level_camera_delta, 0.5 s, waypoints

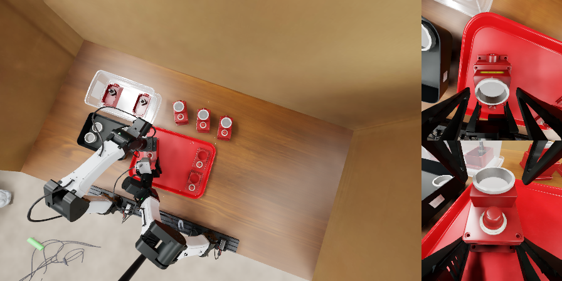R -313 920 0, -2 56 83, 100 0 3, 67. L -314 863 68, -1 100 -1, 100 1 3, 77. Camera 944, 0 99 11, 100 0 0

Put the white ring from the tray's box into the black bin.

R500500500500500500459 L500498500501500500469
